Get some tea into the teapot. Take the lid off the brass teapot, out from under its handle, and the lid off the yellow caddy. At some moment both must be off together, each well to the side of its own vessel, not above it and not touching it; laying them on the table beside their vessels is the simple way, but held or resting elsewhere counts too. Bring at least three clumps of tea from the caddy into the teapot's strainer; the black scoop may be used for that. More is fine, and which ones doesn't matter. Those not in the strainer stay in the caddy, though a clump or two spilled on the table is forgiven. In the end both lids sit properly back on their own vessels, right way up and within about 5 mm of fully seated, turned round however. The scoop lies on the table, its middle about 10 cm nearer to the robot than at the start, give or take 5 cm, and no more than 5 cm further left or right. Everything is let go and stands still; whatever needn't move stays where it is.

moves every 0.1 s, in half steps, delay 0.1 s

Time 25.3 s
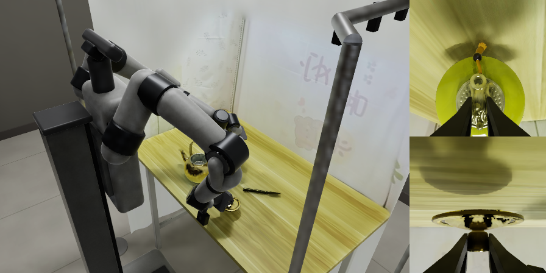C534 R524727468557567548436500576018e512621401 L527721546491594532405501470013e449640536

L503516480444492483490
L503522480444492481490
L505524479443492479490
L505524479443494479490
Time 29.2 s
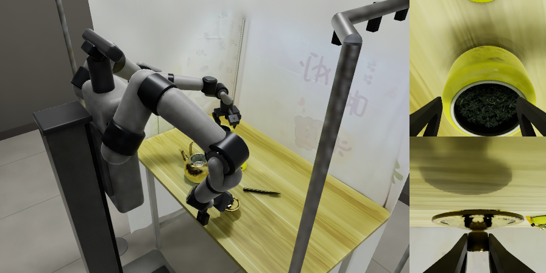C534 R524727468557567548436500576018e512621401 L523713568503600499404502472069e435639548

L493504503
L493502503
L493502503
L493504503
L494502502
hold
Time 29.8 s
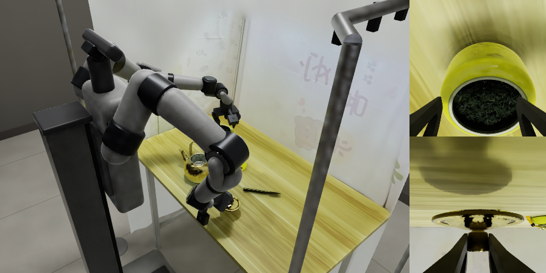C534 R524727468557567548436500576018e512621401 L522714569502600499404502472069e435639548

hold
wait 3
L495500508500500500460
L491500516500500500460
L481498535502500499474
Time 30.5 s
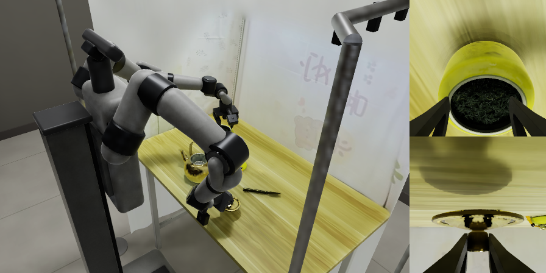C534 R524727468557567548436500576018e512621401 L521714570502600499404501473045e435638549

L477496547502498499494
L481494546
L489494532
L501494513
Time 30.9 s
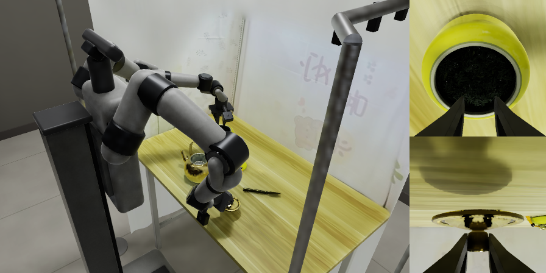C534 R524727468557567548436500576018e512621401 L516714578499600500404500472027e433637550

L506494504
L507494502
L507494502
L507494502
L507494502
L506496500
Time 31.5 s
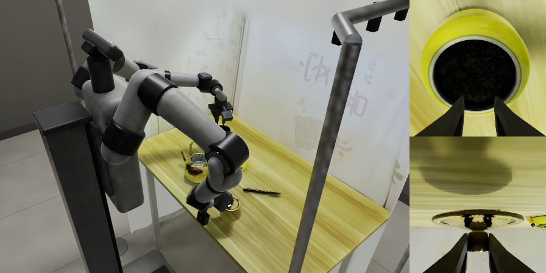C534 R524727468557567548436500576018e512621401 L516714578500600500404500472027e432637550

L504498499
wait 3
L503504497500496500496
L504508494498492501500
L509516484500480500500
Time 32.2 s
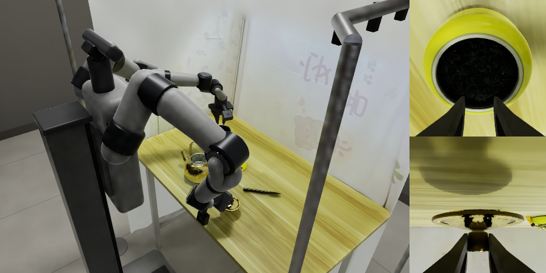C534 R524727468557567548436500576018e512621401 L516714579501600501405501470024e433638550

L515524471500470500500
L512534463498470501500
L515538454496476500500
L513534465498488501500
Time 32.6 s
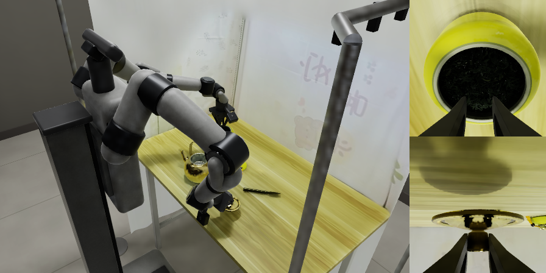C534 R524727468557567548436500576018e512621401 L518718576501600501414501448024e435640548

L508532476
L507526485
L498522494
L497514497501500502495
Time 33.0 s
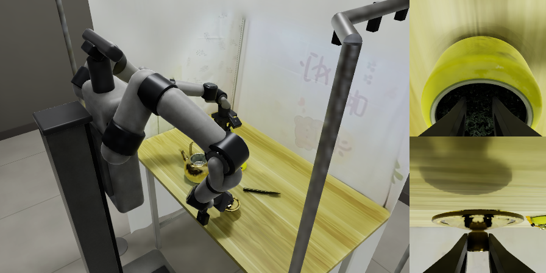C534 R524727468557567548436500576018e512621401 L520722573501600500415501448024e437643546

L500506496500502500495
L500504496500502500492
L499506496500502500492
L499504498500500500493
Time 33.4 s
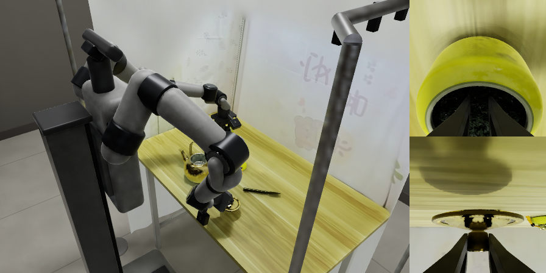C534 R524727468557567548436500576018e512621401 L520723572502600500415501448012e437643546

L501502497500500500495
L501500497500500500495
L500500500500500500495
L500500500500500500495
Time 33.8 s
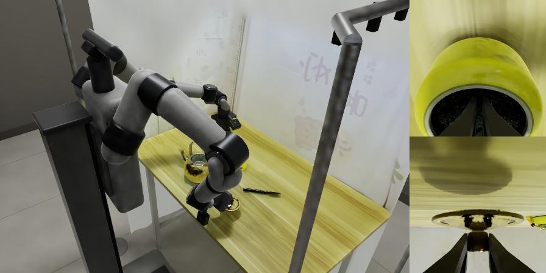C534 R524727468557567548436500576018e512621401 L520723572502600500415501448005e437643546

L500500500500500500495
L500500500500500500495
L500494500500500500506
L500486500
L499466503
L496450501
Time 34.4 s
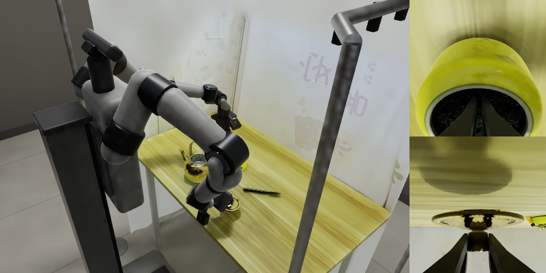C534 R524727468557567548436500576018e512621401 L520722572501600500414501448005e436642546

L497448503
L497458508
L493480503
L492494501
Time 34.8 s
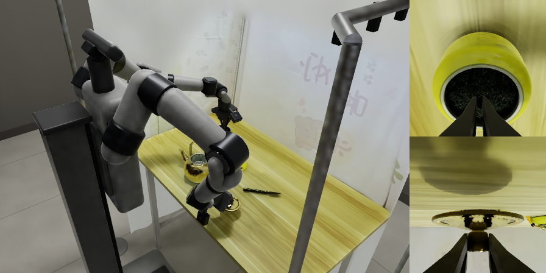C534 R524727468557567548436500576018e512621401 L520713573502600501415502448005e435639548

L493500498
L494500500
L494500500
L496500500
L496500500
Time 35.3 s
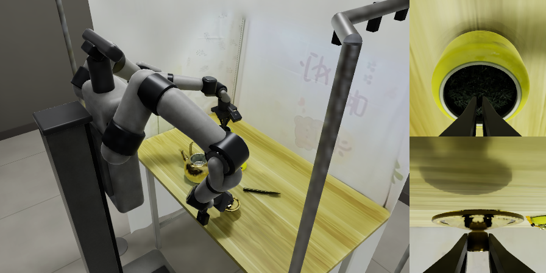C534 R524727468557567548436500576018e512621401 L520713573502600500415502448005e434639548

hold
hold
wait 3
L499496492503504501500
L499490481503510501500
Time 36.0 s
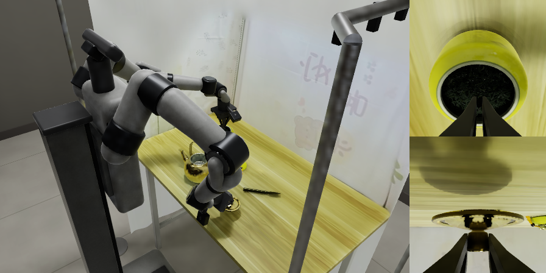C534 R524727468557567548436500576018e512621401 L519713572501600500415501448005e434639549

L494476457504520500500
L491464442506528500500
L481456422508538503500
L474450416510542505500
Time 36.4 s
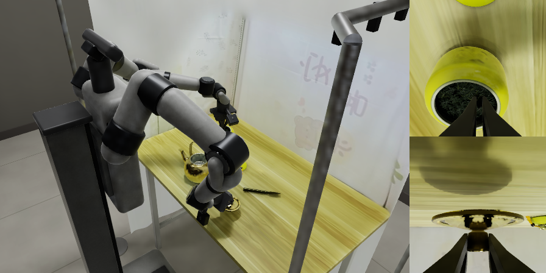C534 R524727468557567548436500576018e512621401 L517708559500600504406501466005e429635551

L469444411514544503500
L468440416518542502500
L463440420520542501500e485432506
L461442421522542500500e490428502
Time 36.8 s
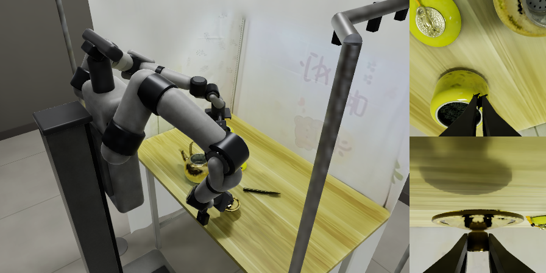C534 R524727468557567548436500576018e512621401 L509698539498599513400498498005e425625553

L459442421525540499500
L459444421526540495500
L448462419528540494500
L443474423529540491500
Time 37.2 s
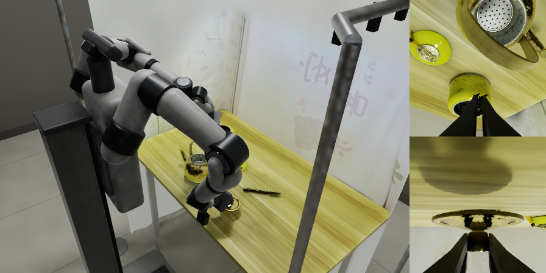C534 R524727468557567548436500576018e512621401 L498689521506595530404498526005e424614552

L447502434526538490500e519448478
L457522443525534486500e537458473
L475552462526538479500
L486576475527542475500
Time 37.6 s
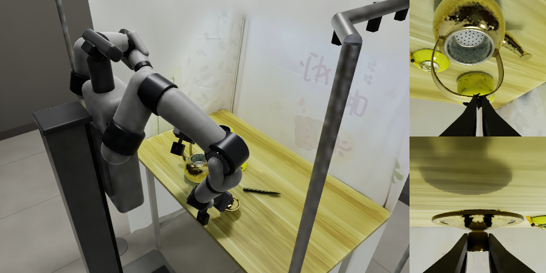C534 R524727468557567548436500576018e512621401 L486695510522587544413497549005e428608548

L495582493524536478500
L512570504519530478500
L524542502512522481500
L517528500507516489500e493538505
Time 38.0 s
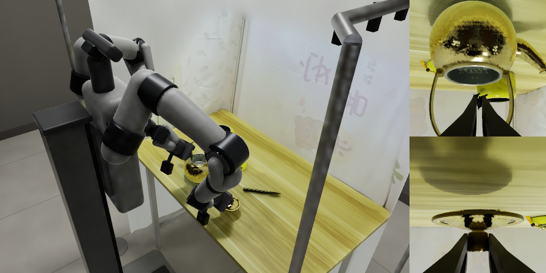C534 R524727468557567548436500576018e512621401 L484710511541576550424499564005e435615545

L516508498502510493500e485524510
L505504502
L504500505
L505500502
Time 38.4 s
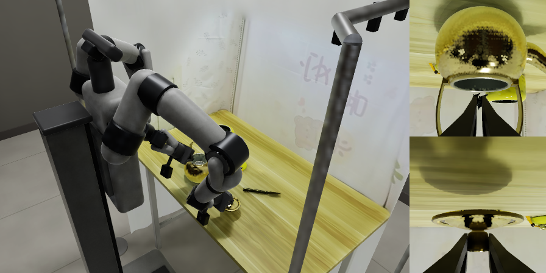C534 R524727468557567548436500576018e512621401 L486711510545575548426501567005e434618546

L505500502
L505500502
L505500502
L505500502
L504498500
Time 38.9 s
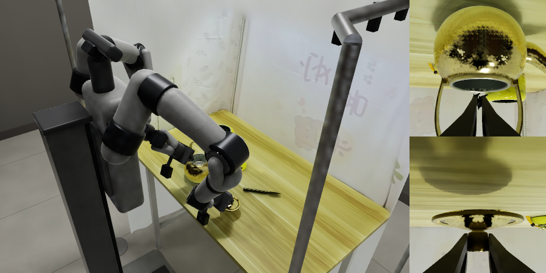C534 R524727468557567548436500576018e512621401 L486711511545575548426500568005e434618546

L504498499
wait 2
L510508509
L519514521500504500500
L522524535500504500500
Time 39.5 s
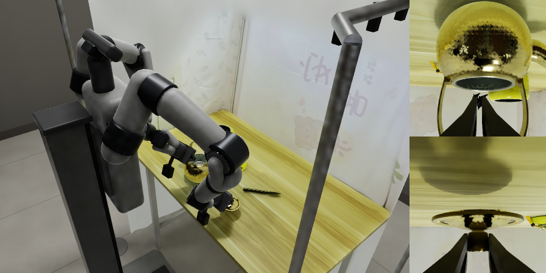C534 R524727468557567548436500576018e512621401 L488711512547574548428501569004e434619546

L519532540501504502500e464524518
L515526529e466530517
L502520516501502502500
L495514504499502503519
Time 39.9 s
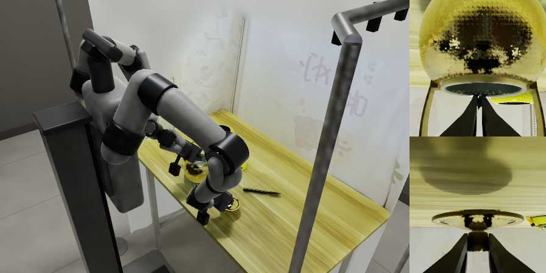C534 R524727468557567548436500576018e512621401 L493716518548574547429500571004e429621548

L498506501500502500519
L497502499500500500512
hold
hold
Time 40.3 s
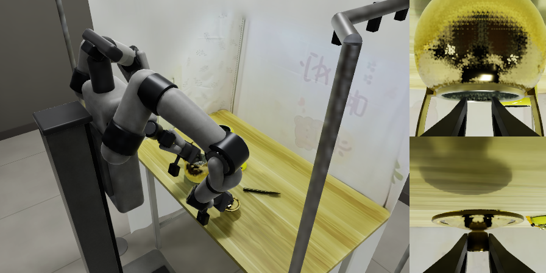C534 R524727468557567548436500576018e512621401 L493716519548574547430501571022e429622548

L497502499
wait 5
L496494495498494501500
L492486490497488503500
L484468480490476508500
L481448467485466510500e489500506
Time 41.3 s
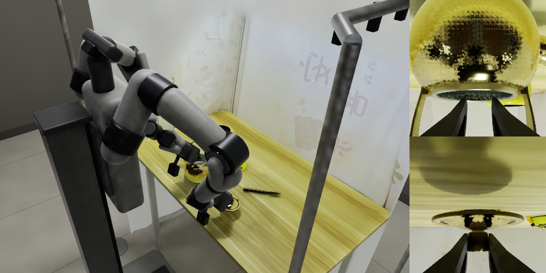C534 R524727468557567548436500576018e512621401 L491715518543576549426499567022e429622548

L481426467482454509500e491494505
L477418472478446510500
L486418486478450508500
L505418507481454505500e497454503
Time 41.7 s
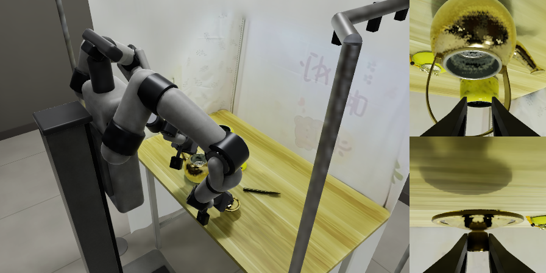C534 R524727468557567548436500576018e512621401 L487699511520586547407502536022e428620550

L518442547480452503500e486460508
L532460567479452501500
L537486586478448500500
L531514589477446500500
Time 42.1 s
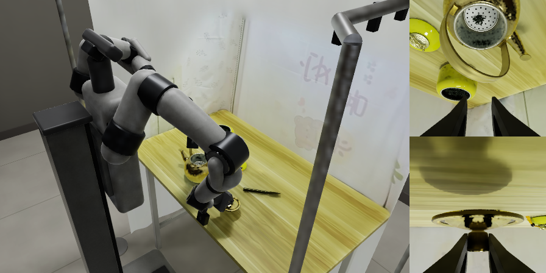C534 R524727468557567548436500576018e512621401 L493688521507592540400505507022e425616551

L528532592478446500500e492522507
L531534589480448497500e503520503
L534534590480448493500
L541534585481448488500
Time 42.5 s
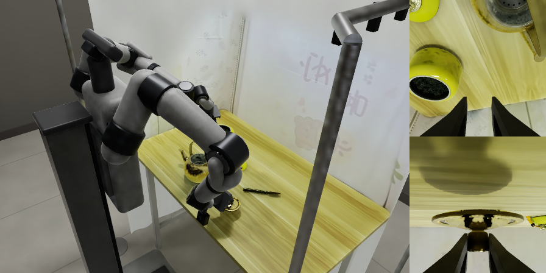C534 R524727468557567548436500576018e512621401 L502693544497597525407506464022e424622553

L529550581480448493500
L530554579480448493500e525542493
L532552578481448490500e530540489
L532550580483450489500
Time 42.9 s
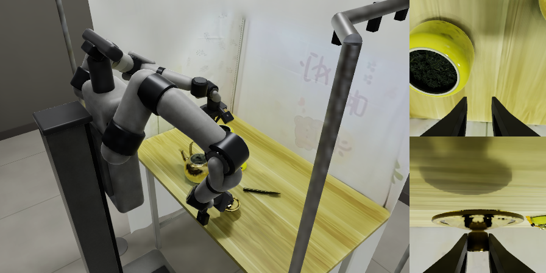C534 R524727468557567548436500576018e512621401 L508703563496599511428505431022e427632552

L528548569486456490500
L521552554485462493500
L521538526487476494500
L519522512492488495500
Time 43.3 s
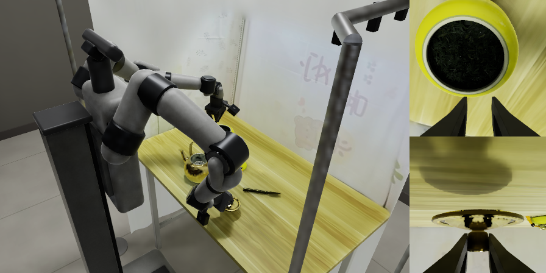C534 R524727468557567548436500576018e512621401 L511711578499600503451502413022e432639549

L515508499497496497500
L511500494
L507498495
L507498495
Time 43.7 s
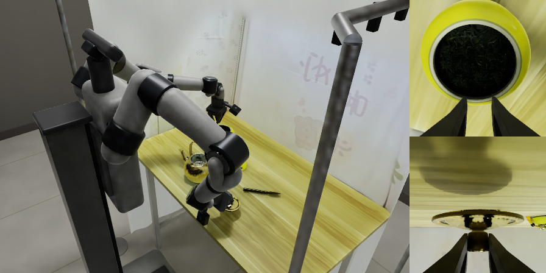C534 R524727468557567548436500576018e512621401 L512712578501600501452501412022e435640548

L507498495
L507498495
L505500496
hold
hold
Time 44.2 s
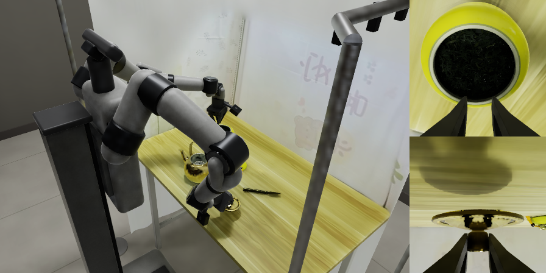C534 R524727468557567548436500576018e512621401 L513712577501600501452501412022e435640548

hold
L508508499500504500500
L515516499500508500500
L533528498499518498500
L549538499499524498500
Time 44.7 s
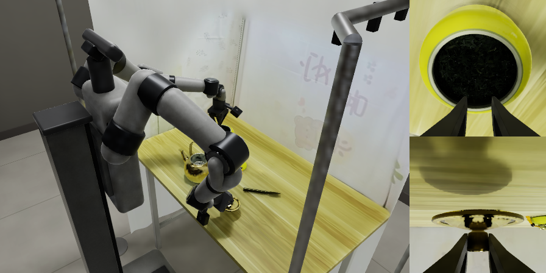C534 R524727468557567548436500576018e512621401 L516715578501600501447501415022e438641546

L540542493498516501500
L528538489498506501500
L516524492
L507514495
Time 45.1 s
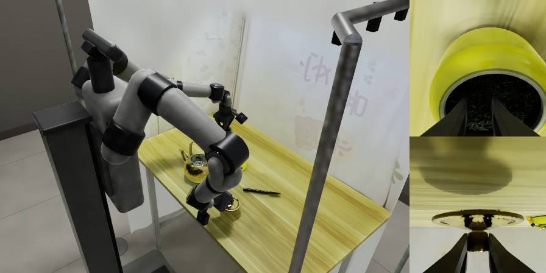C534 R524727468557567548436500576018e512621401 L522723577501600500442501419022e445643541

L502508499499502498495
L501502502499502498495
L501500502500502500492
L501500502500500500492
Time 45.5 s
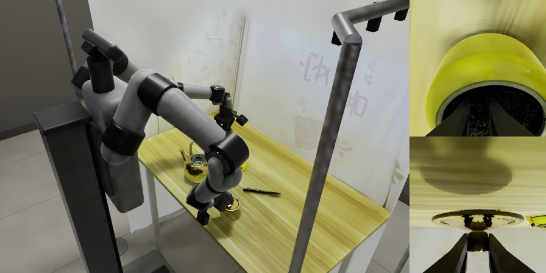C534 R524727468557567548436500576018e512621401 L522724577501600500441501419017e446644540

L499498503500500500493
L501498502502500499495
L501498502502500499495
L499502503500500500495
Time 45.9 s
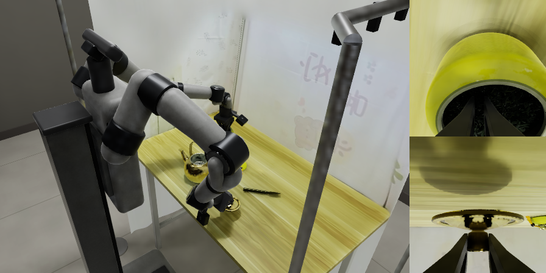C534 R524727468557567548436500576018e512621401 L522724577501600500441501419008e446644540

L498502501500500500495
L500500500500500500506
L498494501
L498486501
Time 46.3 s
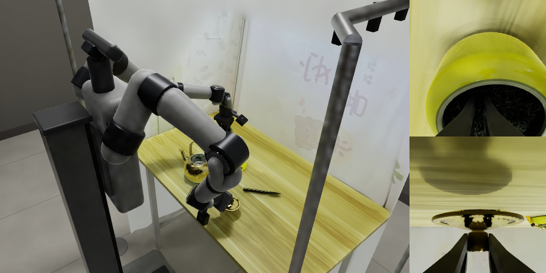C534 R524727468557567548436500576018e512621401 L522724577501600500441501419008e446643541

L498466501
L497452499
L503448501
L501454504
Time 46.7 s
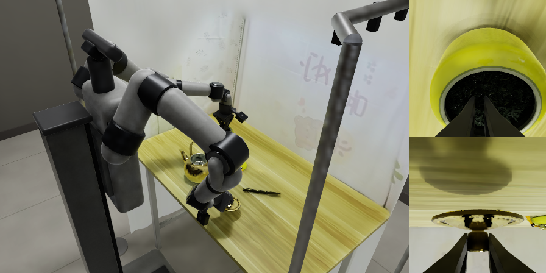C534 R524727468557567548436500576018e512621401 L521718577501600501441501419007e444642543

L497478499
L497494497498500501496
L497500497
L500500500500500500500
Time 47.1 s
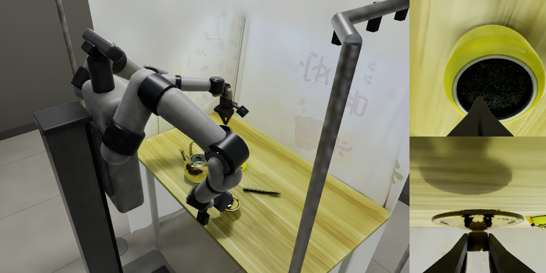C534 R524727468557567548436500576018e512621401 L522713578502600502441502419000e443639544

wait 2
L499500498498500501506
L496500501498494501524
L493498505498488501524
L486496509498474501515
L482496513498464501500
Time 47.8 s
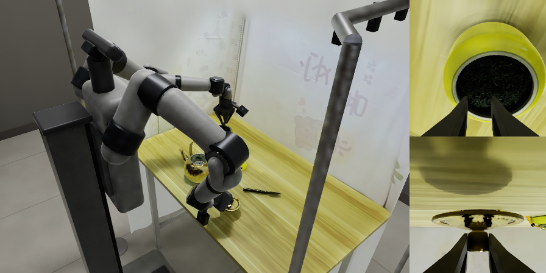C534 R524727468557567548436500576018e512621401 L521713579501600502446502416022e443639544

L485502510496470500500
L493506503496480500500
L497506499498490501500
L500506496
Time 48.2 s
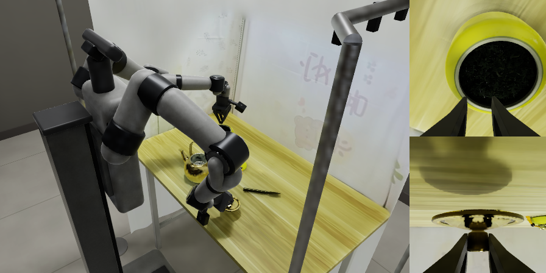C534 R524727468557567548436500576018e512621401 L518713581500600500462501407022e444639544

L503502497
hold
hold
hold
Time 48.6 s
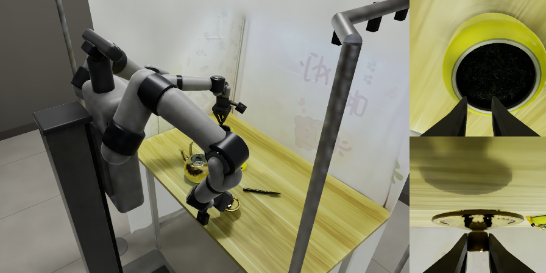C534 R524727468557567548436500576018e512621401 L518713581500600500462500407022e444640543

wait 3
L495506498499494498500
L489514493499488498500
L477532485500480500500
L471540479500472500500
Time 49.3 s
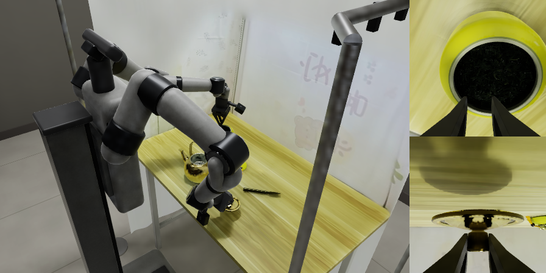C534 R524727468557567548436500576018e512621401 L516716580501600501471501404022e444642543

L475544484498480501500
L481542490498492501500
L492526495
L498516494
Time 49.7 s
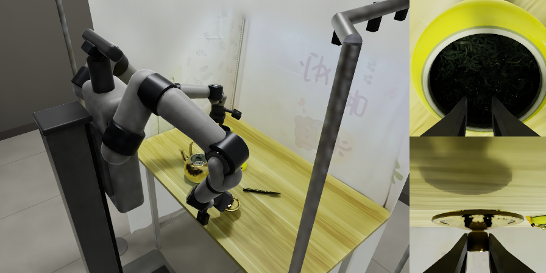C534 R524727468557567548436500576018e512621401 L512723578500600501480501402022e442647542

L501508497499502498495
L505502496499502498495
L502502499500502500492
L502500499500502500492
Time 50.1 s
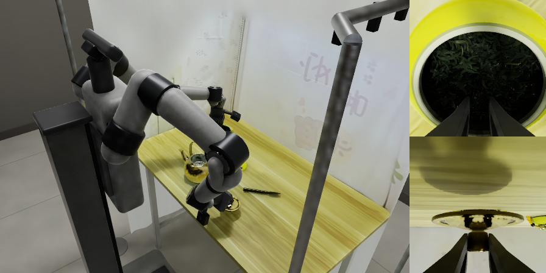C534 R524727468557567548436500576018e512621401 L512724578500600500481501402015e442648542

L505498496499502498493
L504498499499502498495
L500500500500502500495
L500500500500500500495
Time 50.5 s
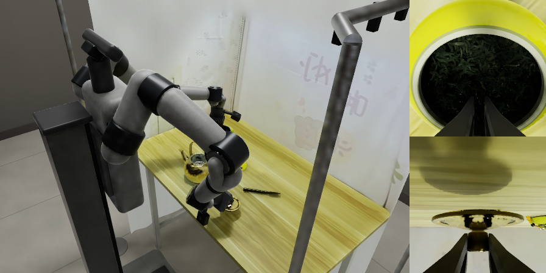C534 R524727468557567548436500576018e512621401 L512724578501600500480500402009e442648542

L500500500500500500495
L500494500500500500506
L500486500
L500466500
